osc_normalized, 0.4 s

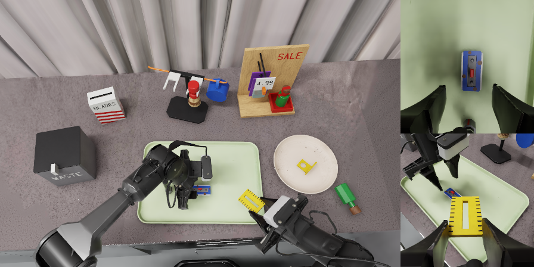R 161 -142 169, 59 57 -57, 69 -72 -1, 37. L 257 27 62, 6 -22 -97, -100 3 -6, 54. Camera 17 -8 848, 46 0 -89, -3 -100 -2

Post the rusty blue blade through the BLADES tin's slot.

[0.003, 0.002, 0.005, 0.003, -0.006, 0.000, 0.45, 0.003, -0.026, -0.111, 0.036, 0.050, -0.002, -0.10]
